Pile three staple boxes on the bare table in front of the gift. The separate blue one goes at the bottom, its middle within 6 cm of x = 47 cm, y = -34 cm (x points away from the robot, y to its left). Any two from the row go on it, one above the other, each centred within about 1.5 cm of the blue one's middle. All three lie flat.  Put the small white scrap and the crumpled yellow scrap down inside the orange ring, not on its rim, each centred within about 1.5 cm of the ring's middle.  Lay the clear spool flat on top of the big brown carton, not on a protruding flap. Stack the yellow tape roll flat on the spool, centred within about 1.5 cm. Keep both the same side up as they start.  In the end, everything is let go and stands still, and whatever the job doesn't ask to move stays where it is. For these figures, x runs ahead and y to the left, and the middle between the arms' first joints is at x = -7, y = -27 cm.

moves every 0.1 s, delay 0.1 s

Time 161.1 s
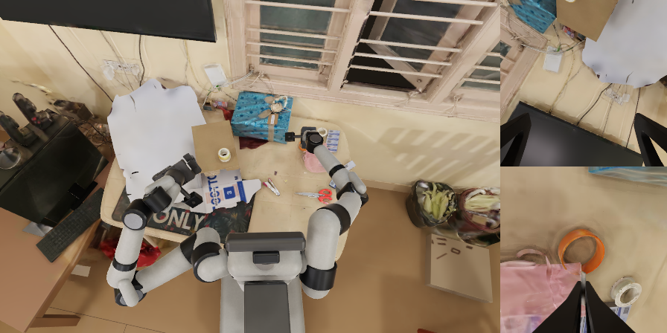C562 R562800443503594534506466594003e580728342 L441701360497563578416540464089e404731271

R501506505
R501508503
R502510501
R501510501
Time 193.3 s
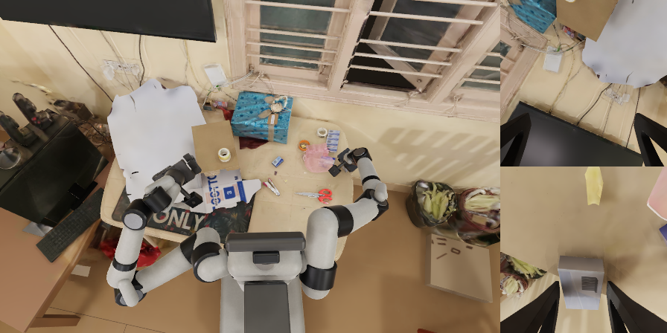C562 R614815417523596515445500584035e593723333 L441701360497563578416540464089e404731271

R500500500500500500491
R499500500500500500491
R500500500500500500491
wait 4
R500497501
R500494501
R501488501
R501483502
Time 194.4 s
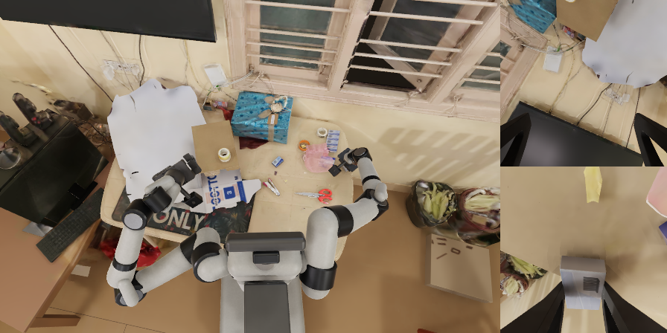C562 R614814417523596515446499584031e594722333 L441701360497563578416540464089e404731271

R500473502
R499466502500499499490
R485466504500498499490
R472468505500498499490
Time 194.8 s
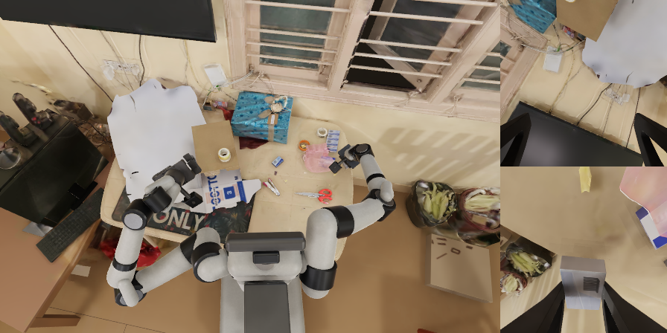C562 R612805417522596515445500583031e596717331 L441701360497563578416540464089e404731271

R462480505500497500490
R463489505500497500490
R468494503500498499490
R466496503
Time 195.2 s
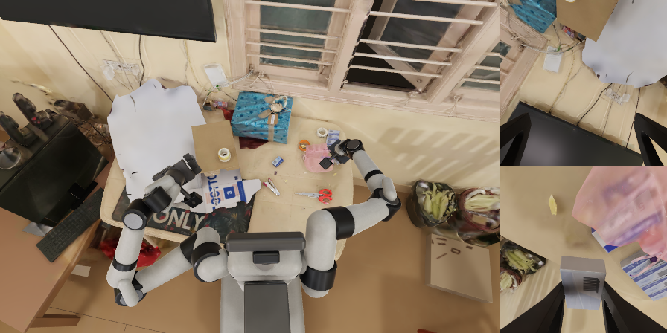C562 R598798419522596517442499581031e598713329 L441701360497563578416540464089e404731271

R462496505500497500490
R462497505500497500490
R463498504500497500490
R462498504
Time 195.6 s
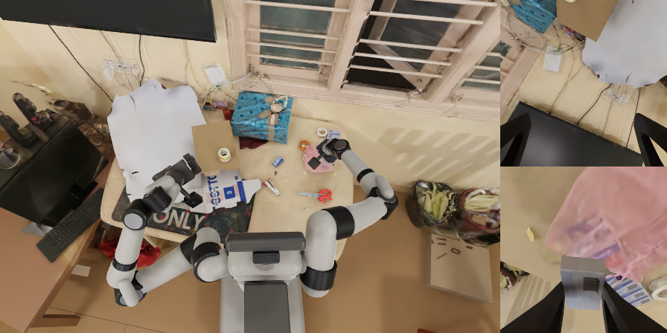C562 R585798420522596517439499580031e596713331 L441701360497563578416540464089e404731271

R463498505500498500490
R462498505500497500490
R462497505500497499490
R463497504
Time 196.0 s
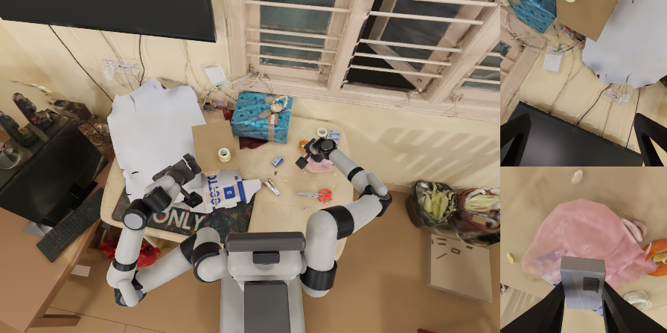C562 R570798421521596518438499578031e593715334 L441701360497563578416540464089e404731271

R461497505500497500490
R462497505500497499490
R464498504500497499490
R462499504500497500490
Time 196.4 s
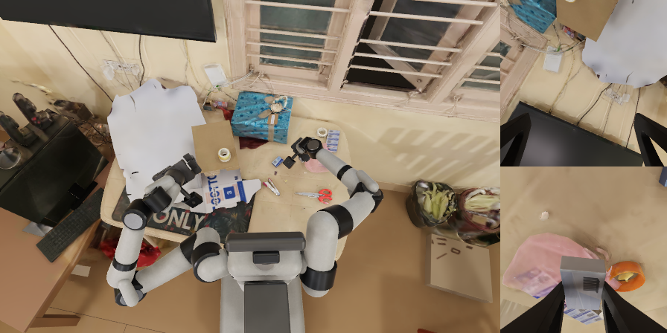C562 R556798422520596518435499576031e588718338 L441701360497563578416540464089e404731271

R462499504500497499490
R463499504
R465504504500498499490e482513510
R467507504500498499490e480514510
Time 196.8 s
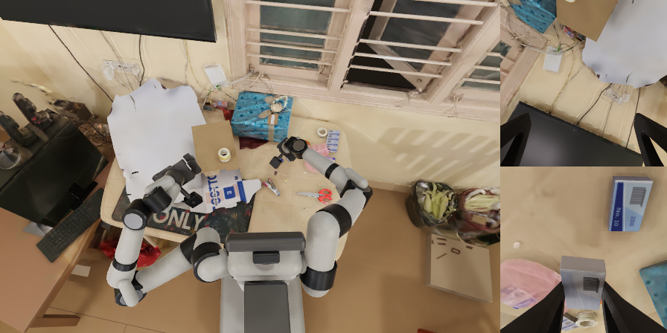C562 R541798424520596519432499573031e581721342 L441701360497563578416540464089e404731271

R469511502
R477516500499499500490
R485517501
R491517500
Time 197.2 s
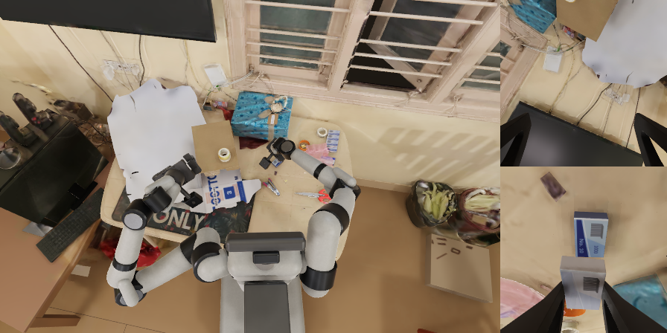C562 R530802425519596520430499572031e574726345 L441701360497563578416540464089e404731271

R492514500500499500490
R493508500
R496508500
R500509500
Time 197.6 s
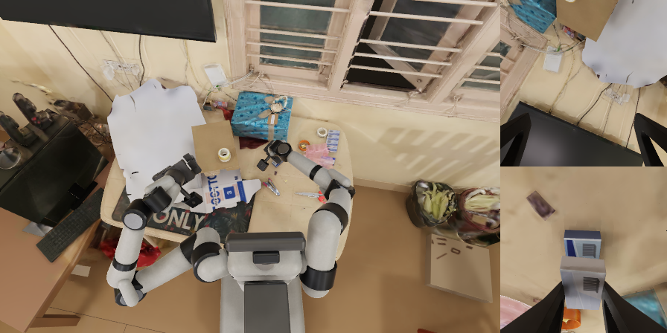C562 R527806425519596520430499572031e571728346 L441701360497563578416540464089e404731271

R501510499
R500509499
R499509499
R499508499
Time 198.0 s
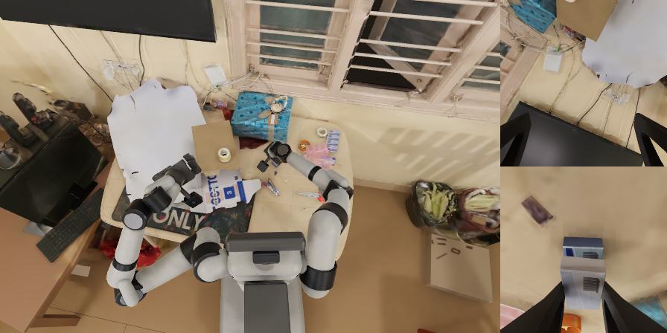C562 R527809425519596520430499572031e570730346 L441701360497563578416540464089e404731271

R499506499
R499503500
hold
hold
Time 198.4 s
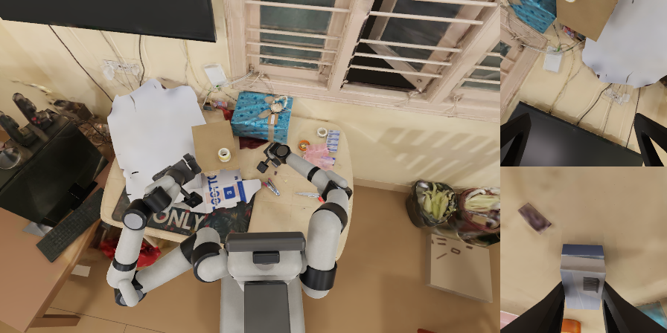C562 R527811425519596520430499572031e569731346 L441701360497563578416540464089e404731271

hold
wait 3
R500500500500500500528
R501500500500500500528
R501500500500500500520
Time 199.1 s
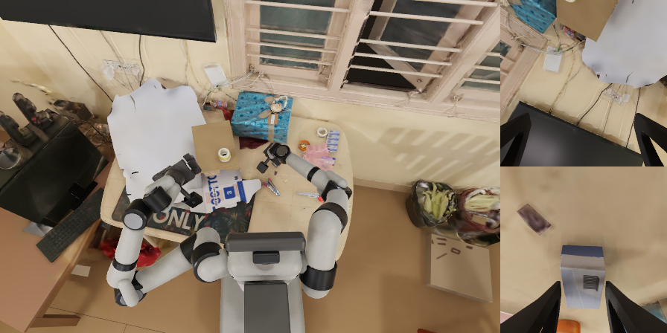C562 R527811425519596520430499572046e569731346 L441701360497563578416540464089e404731271

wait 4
R499497500
R499495502
R500491502
R499488502
R500481502
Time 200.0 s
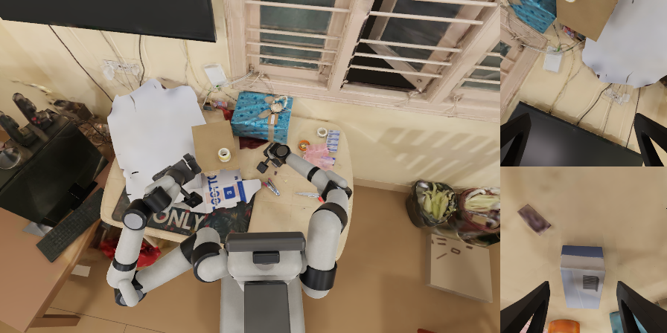C562 R527811425519596520430500571057e569730346 L441701360497563578416540464089e404731271

R500477501
R504475502501505502500
R509475503502510503500
R516480504504515506460
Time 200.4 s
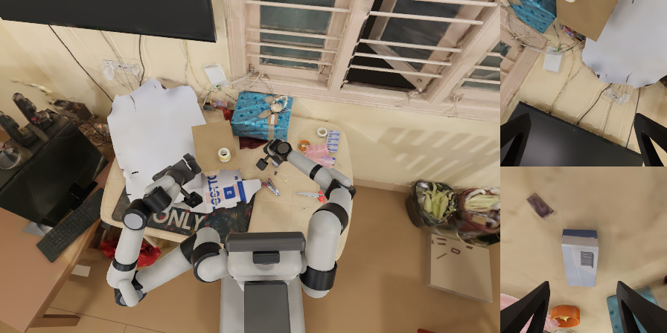C562 R527803425518596520432498573057e572728345 L441701360497563578416540464089e404731271

R519485506505518507460
R522491506504519508460
R520498502504518509476
R519499502504518509500
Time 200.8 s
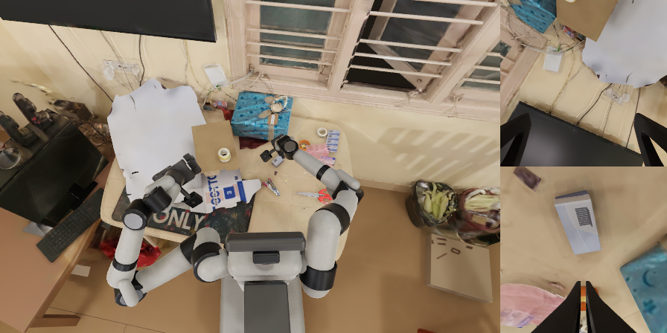C562 R534797428513597522452487587002e578727343 L441701360497563578416540464089e404731271

R520498503504519509500
R519497504504519509500
R519498504505518509500
R519500503505518509500
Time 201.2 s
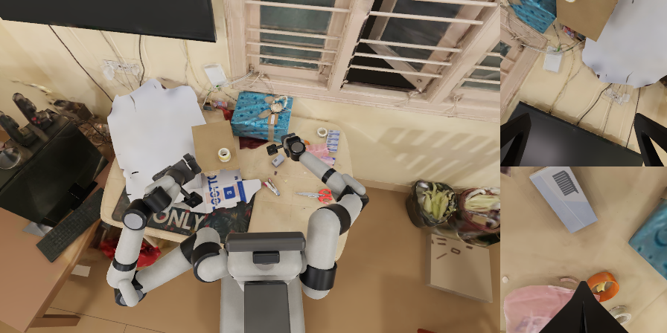C562 R542796430507596526479476595000e582730340 L441701360497563578416540464089e404731271

R520501503504518508500
R519501503504518508500
R518500503504518509500
R518500503504518509500
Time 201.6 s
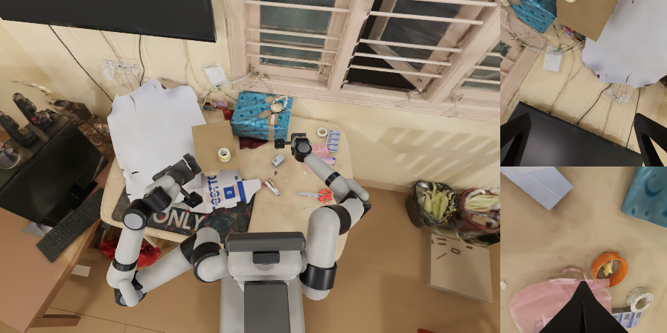C562 R550796432503595531506469595000e584734337 L441701360497563578416540464089e404731271

R519501503504519509500
R518501503504518509500
R517501503504518509500
R516501503504518509500
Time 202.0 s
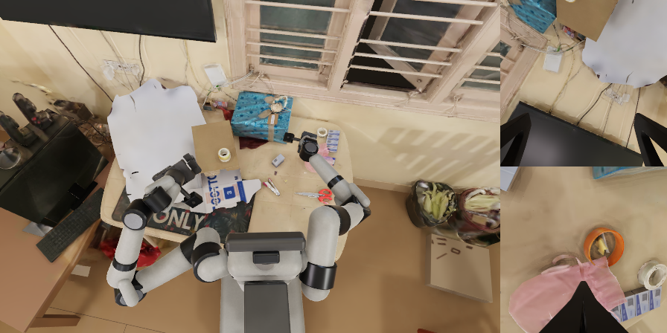C562 R559796434501593537535465587000e585739334 L441701360497563578416540464089e404731271

R514500503505518510500
R514501503505517510500
R515502503504518509500
R515502503504518509500
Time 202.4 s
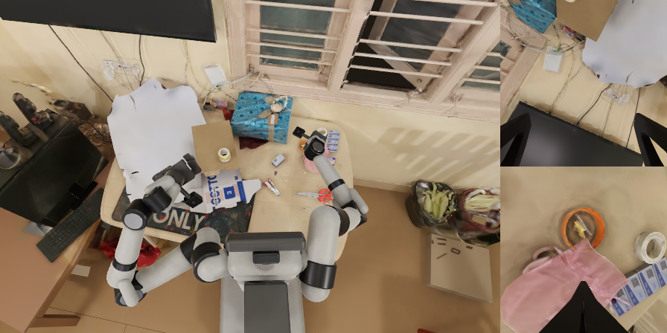C562 R567796436500590543560465572000e583745332 L441701360497563578416540464089e404731271

R514501504504518510500
R516502503504518510500
R515502503504518510500
R515504503504518510500
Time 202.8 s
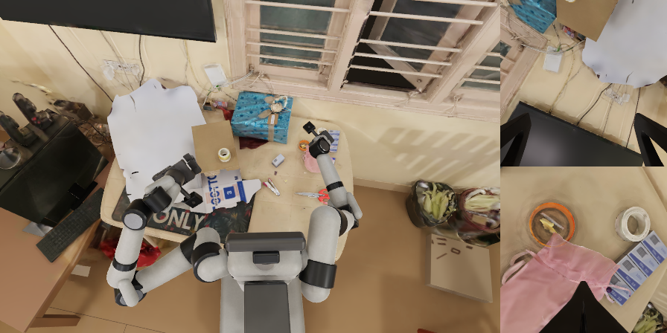C562 R575795438501587550580469552000e579751331 L441701360497563578416540464089e404731271

R516505503504518510500
R515505503504518510500
R515506503504518510500
R514507503504518510500
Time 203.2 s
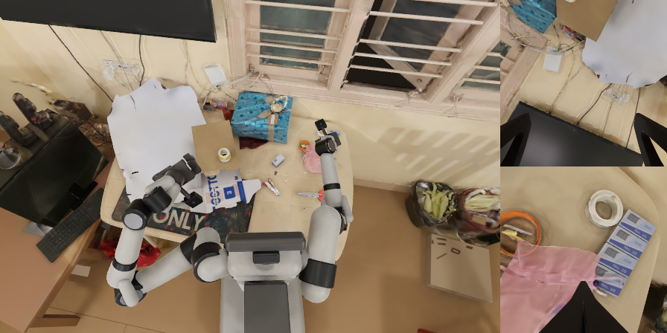C562 R583796440504583555593477528000e571756332 L441701360497563578416540464089e404731271

R513507503504518510500
R512508504504517510500
R512509505504517510500
R509509506504516510500
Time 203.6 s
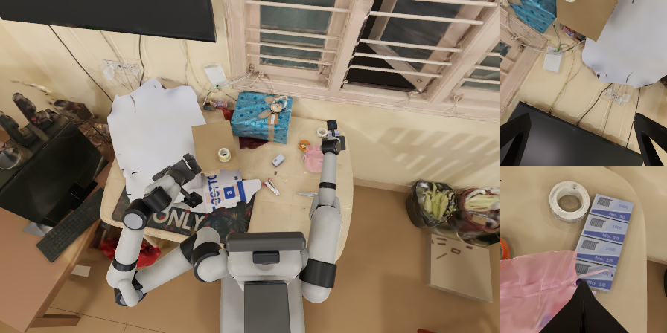C562 R592800441509581557599488501000e562757334 L441701360497563578416540464089e404731271

R504504508505514508500
R500502508505510506500
R498505506503505505500
R498505504501502503500
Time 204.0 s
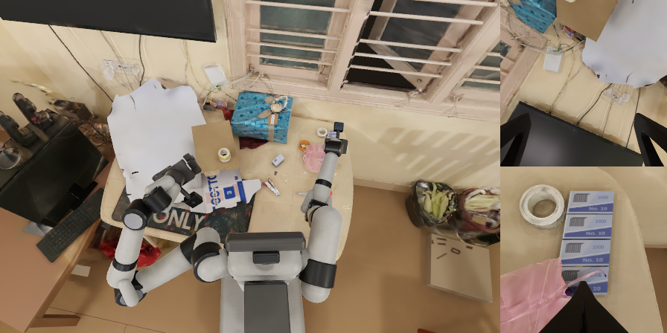C562 R595803442513579559598497483000e555756338 L441701360497563578416540464089e404731271

R499504503
R499502503502501501500
R500503503502502502500
R500505502
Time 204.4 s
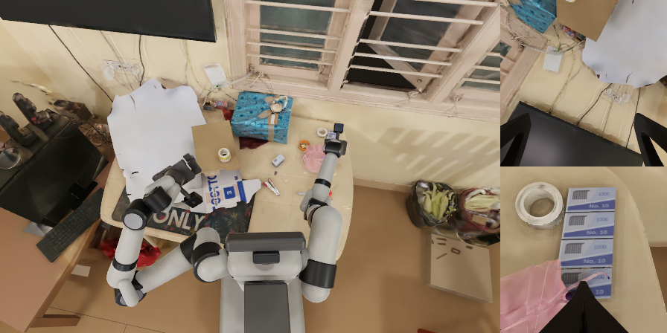C562 R595806443513579560598499481000e554755339 L441701360497563578416540464089e404731271

R498504501
R498497503
R499496503
R499496503
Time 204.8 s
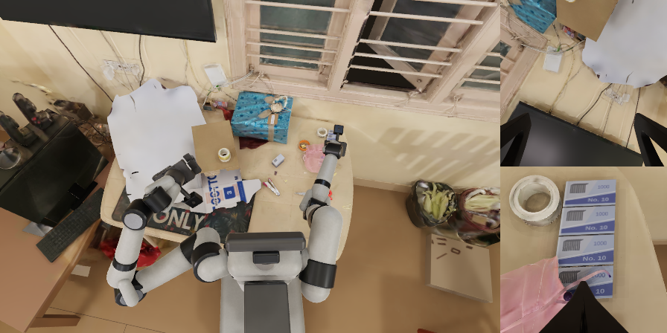C562 R595808442512579560598500480000e554755339 L441701360497563578416540464089e404731271

R499496503
R499496503
R500496502
R500497502
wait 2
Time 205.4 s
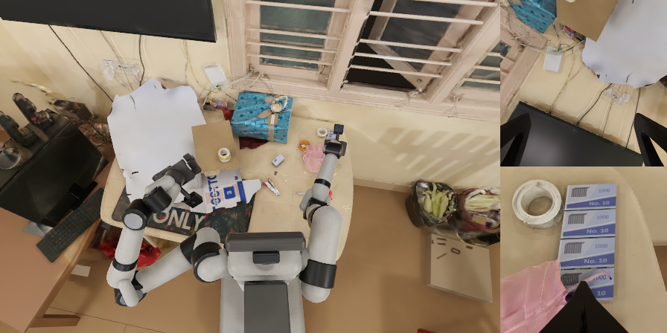C562 R595807443512579560598500480000e554755339 L441701360497563578416540464089e404731271

hold
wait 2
R502507503500504500500
R503514507500508500500
R498513504500505501500
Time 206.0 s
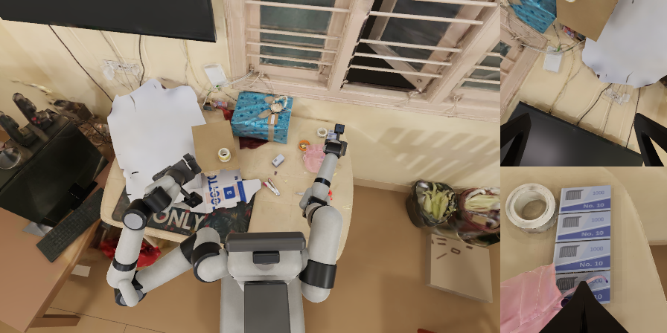C562 R597809443515579560597500476000e553753341 L441701360497563578416540464089e404731271

R494506500
R497503497
R498509493
R497514490
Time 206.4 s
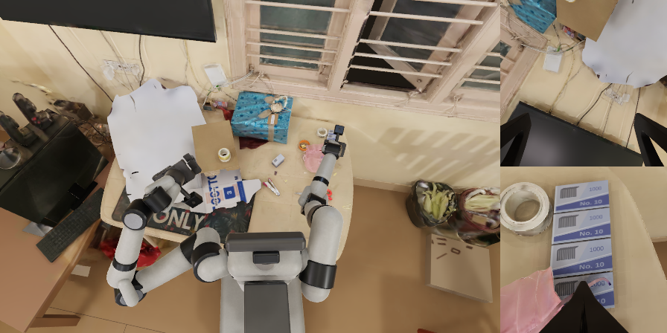C562 R596811444517578560596501472000e552752342 L441701360497563578416540464089e404731271

R497512491
R501513488
R505518483
R510517482
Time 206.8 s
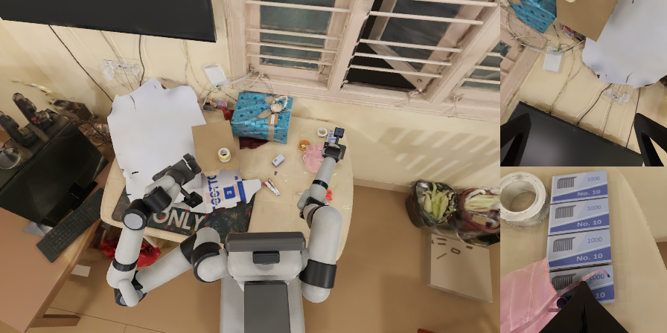C562 R596812442516577562596502472000e551755340 L441701360497563578416540464089e404731271

R514515483496500500500
R517515482496501500500
R517515481496501500500
R517515481496501500500
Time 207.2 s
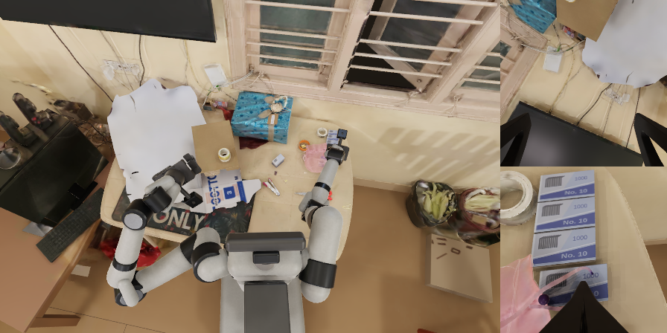C562 R600812440516576563596501474000e553757338 L441701360497563578416540464089e404731271

R518515481496501500500
R519515481496501500500
R519515481496500501500
R518515481496500501500
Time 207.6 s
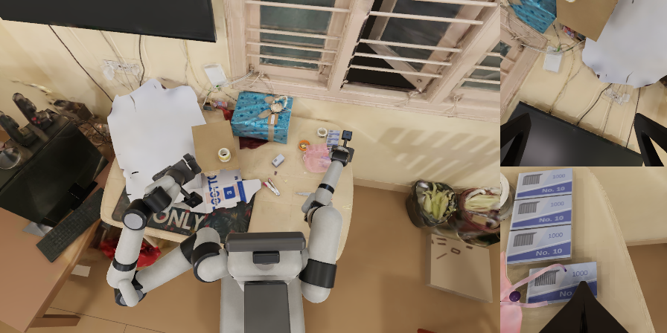C562 R606812438516576562596501474000e556757337 L441701360497563578416540464089e404731271

R518515481496501500500
R511512486497501500500
R506509492497501501500
R504506495497500501500
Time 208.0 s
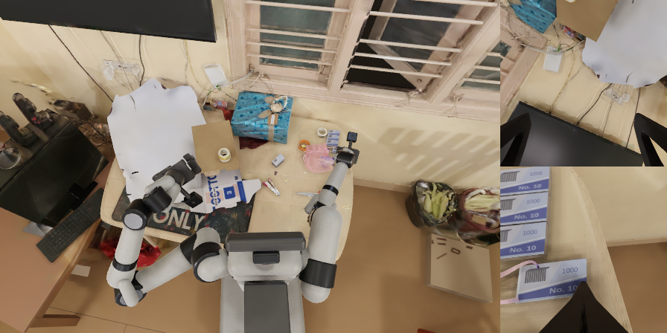C562 R611813436517576562596500473000e558757336 L441701360497563578416540464089e404731271

R504503497497500501500
R503501499
R503498501
R503495500
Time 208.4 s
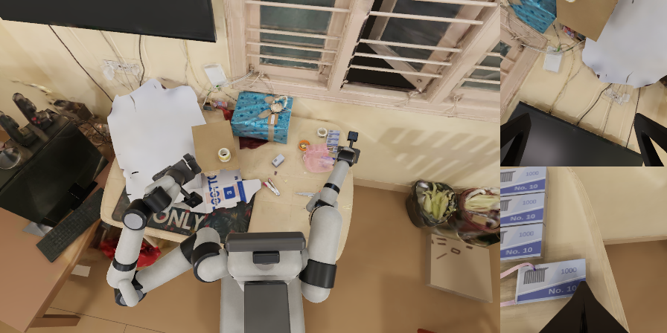C562 R612813436516578560596500473000e559755337 L441701360497563578416540464089e404731271

R503491499
R497487503499500500540
R493485508500499499540
R491489510500499499540
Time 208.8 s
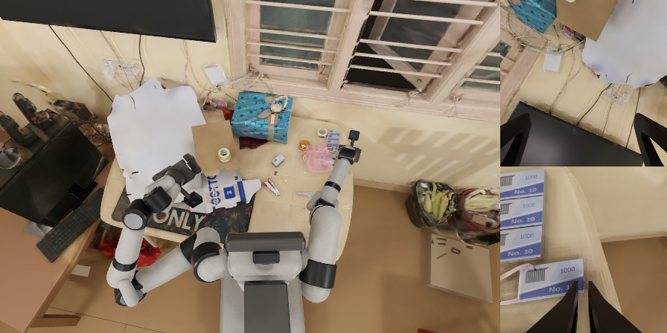C562 R612810436516579559596501472018e560754338 L441701360497563578416540464089e404731271

R490495510500499500540
R492498507499499500535
R493501504499500500521
R494500505500500499507
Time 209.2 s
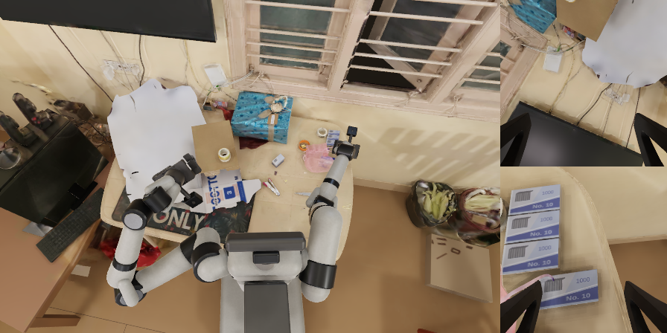C562 R609807439516579559596501472073e559752340 L441701360497563578416540464089e404731271

R492500506
R495499504
R498500502
hold
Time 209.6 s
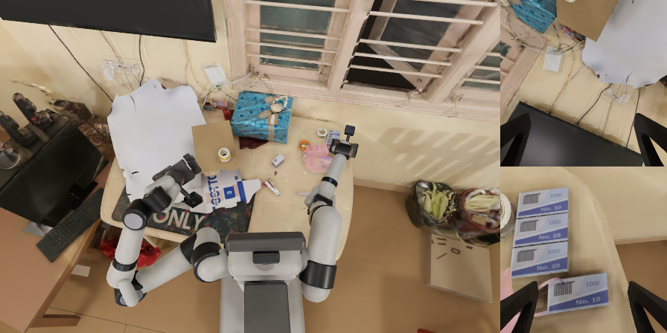C562 R607807441516579560596501472077e558751341 L441701360497563578416540464089e404731271

hold
hold
hold
R499506499499498500500
R498510498499497500500
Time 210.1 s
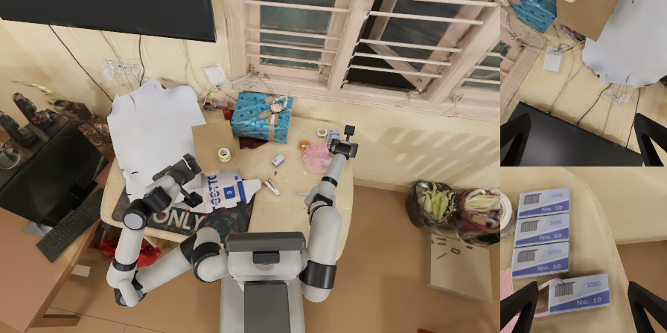C562 R607808441516579560596501472077e558751341 L441701360497563578416540464089e404731271

R498511497500497500500
R498509497500497500500
R498513495
R499511497
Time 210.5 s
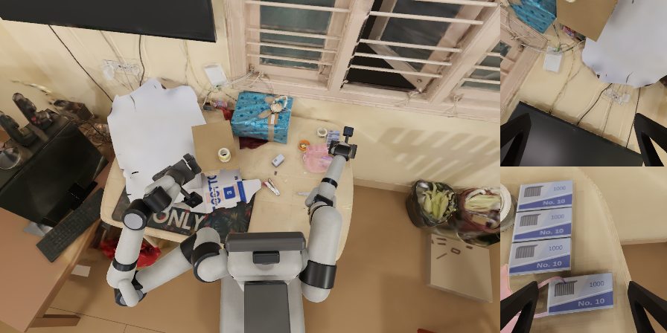C562 R606811441515579560597501475077e558752341 L441701360497563578416540464089e404731271

R499510499
R500510498
R500505499
R502499501501499500473
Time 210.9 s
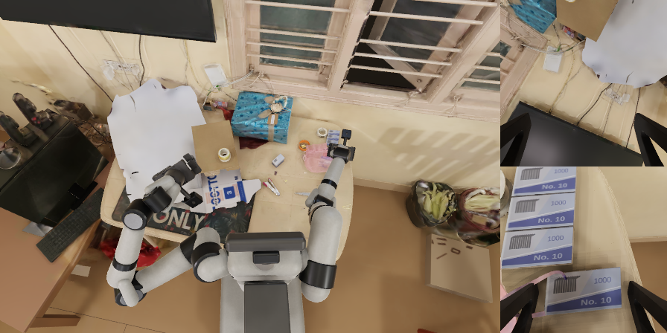C562 R605815440514579559597501477077e558752341 L441701360497563578416540464089e404731271

R502499501501499500473
R502499500500500500485
R499500500500500500490
R499500500500500500490
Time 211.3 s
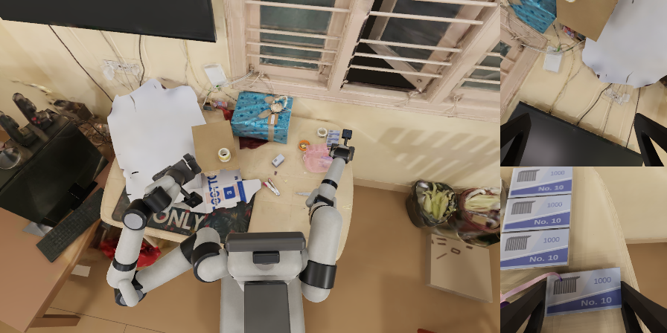C562 R606815440514579560597500477061e559752341 L441701360497563578416540464089e404731271

R500500500500500500490
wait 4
R500497500
R500494501
R501488502
R500485501
R497476501500496500490
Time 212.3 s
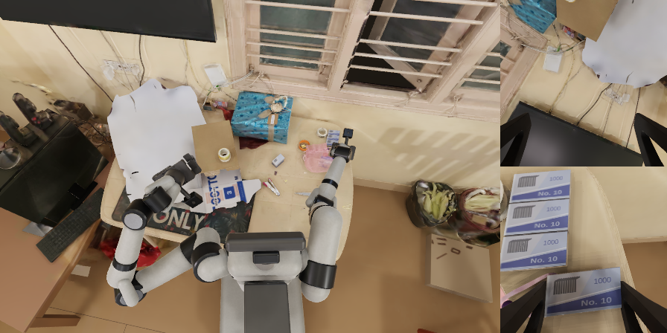C562 R607811441514579560597500476061e559752340 L441701360497563578416540464089e404731271

R495472499500494500490
R482475495500490499490
R471478490499487499490
R463491489498486500490
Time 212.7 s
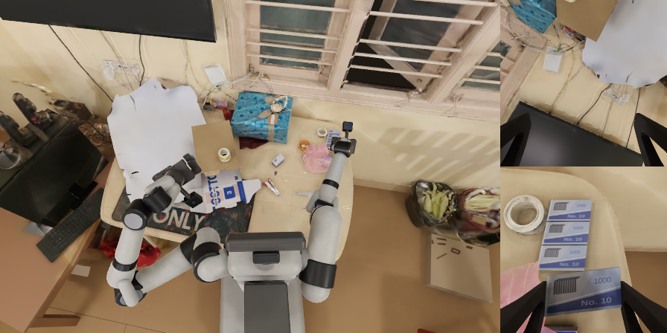C562 R601799441507578562599501487061e560756337 L441701360497563578416540464089e404731271

R465499488499488500490
R471502488499490499490
R469503489499489499490
R466502491499489499490
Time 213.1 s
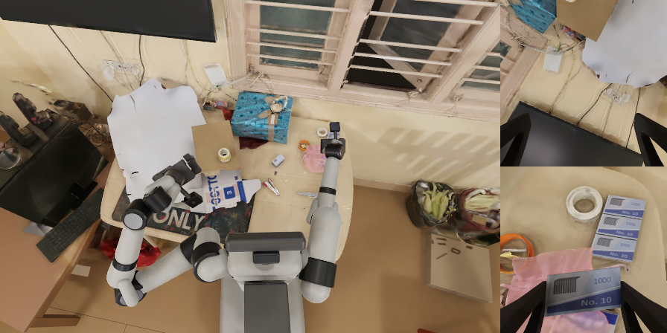C562 R585796438496578562600501505061e561762330 L441701360497563578416540464089e404731271

R468502491499490499490
R467503491499489499490
R467503490499489499490
R468503490499489500490
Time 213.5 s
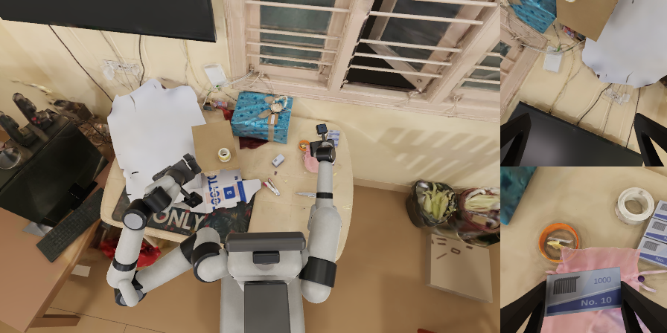C562 R571796435487578561598501521061e562765325 L441701360497563578416540464089e404731271

R467503491499489500490
R467502491500489499490
R466501491500489500490
R467502491499489500490
